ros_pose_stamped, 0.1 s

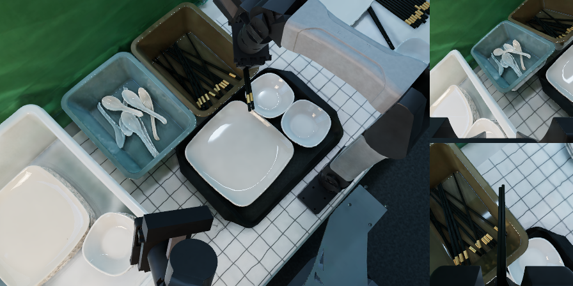R 350 -301 164, 32 -23 -92, -62 -78 -2, 10. L 222 96 227, 79 -23 -57, -52 -74 -42, 41. Camera 149 3 778, 18 -19 -97, -70 -71 1
right_pose: {position: {x: 0.3496, y: -0.3007, z: 0.1638}, orientation: {x: 0.923, y: -0.326, z: 0.195, w: 0.058}}
right_gripper: {position: 0.0101}
left_pose: {position: {x: 0.2221, y: 0.0957, z: 0.2273}, orientation: {x: -0.813, y: 0.353, z: -0.458, w: 0.060}}
left_gripper: {position: 0.0409}

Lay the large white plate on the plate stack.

right_pose: {position: {x: 0.3896, y: -0.2842, z: 0.1632}, orientation: {x: 0.949, y: -0.252, z: 0.187, w: 0.047}}
right_gripper: {position: 0.0000}
left_pose: {position: {x: 0.2033, y: 0.0679, z: 0.2126}, orientation: {x: -0.786, y: 0.404, z: -0.457, w: 0.103}}
left_gripper: {position: 0.0353}
